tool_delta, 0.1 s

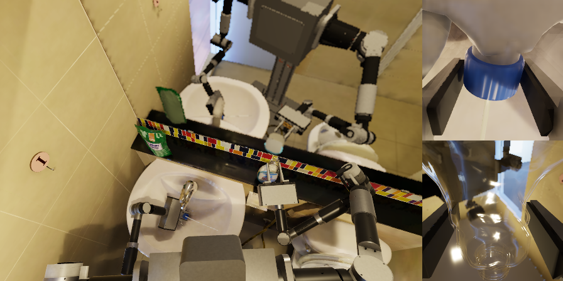R 257 989 423, -7 -22 97, -100 0 -7, 42. L -145 1362 291, 54 84 5, 26 -22 94, 34. Camera 1153, -1 87 49, 100 1 0

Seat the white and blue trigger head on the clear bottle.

R500500500500500500493 L500500500500500500496
